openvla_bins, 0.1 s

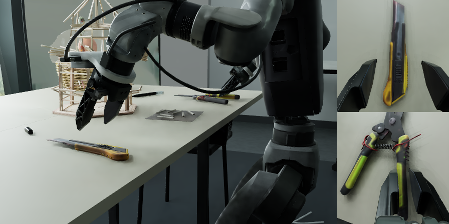R 170 -56 1282, -67 73 13, 25 6 97, 14. L -129 15 706, -42 80 43, 56 -15 82, 59. Camera 199, 0 -98 -18

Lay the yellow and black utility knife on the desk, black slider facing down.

128 128 128 128 128 128 0 128 128 128 128 128 128 185
